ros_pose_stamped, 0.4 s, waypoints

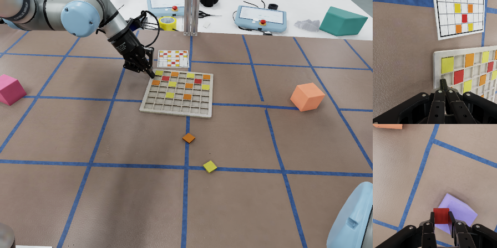R 420 -559 92, 0 0 -100, 36 -93 0, 25. L 670 129 20, -4 -55 -84, -7 -83 55, 0. Camera 14 7 500, 67 -1 -75, 3 -100 3
right_pose: {position: {x: 0.4196, y: -0.5590, z: 0.0925}, orientation: {x: 0.983, y: 0.184, z: 0.001, w: 0.001}}
right_gripper: {position: 0.0247}
left_pose: {position: {x: 0.6700, y: 0.1291, z: 0.0201}, orientation: {x: 0.958, y: -0.040, z: -0.008, w: 0.285}}
left_gripper: {position: 0.0000}

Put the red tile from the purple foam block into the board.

right_pose: {position: {x: 0.4519, y: -0.4078, z: 0.0945}, orientation: {x: 0.992, y: 0.128, z: 0.001, w: 0.000}}
right_gripper: {position: 0.0002}
left_pose: {position: {x: 0.6688, y: 0.1298, z: 0.0179}, orientation: {x: 0.958, y: -0.039, z: -0.011, w: 0.284}}
left_gripper: {position: 0.0001}
